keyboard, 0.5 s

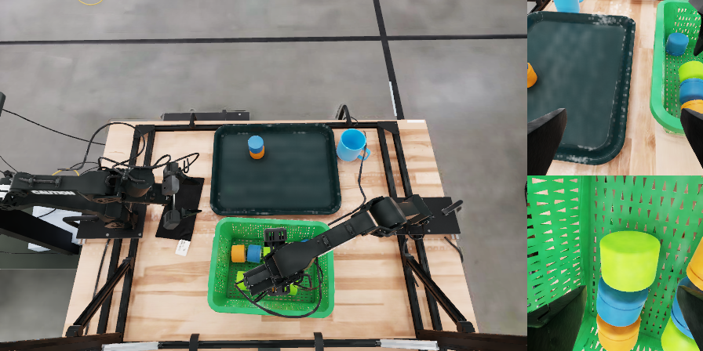R 10 949 167, -19 94 29, 5 31 -95, 61. L -201 839 317, 83 54 11, 13 0 -99, 80. Camera 1036, -1 91 42, 100 1 0

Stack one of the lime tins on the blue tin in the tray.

R> d1 f17 w4
